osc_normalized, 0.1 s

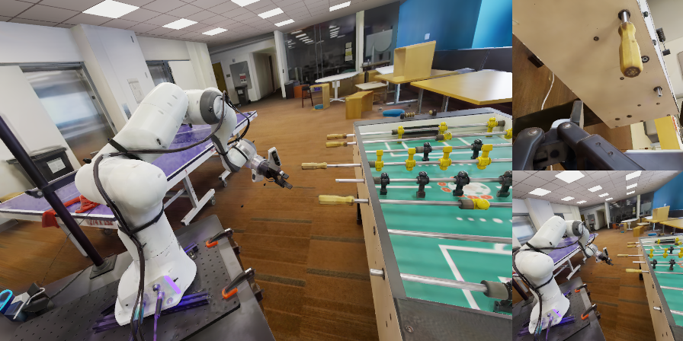R 549 183 93, 28 -93 -26, -32 -34 88, 84. Camera 139 -528 562, 32 85 -42, 88 -42 -19

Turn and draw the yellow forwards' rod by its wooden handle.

[0.034, -0.138, -0.015, -0.075, 0.081, 0.000, -0.90]
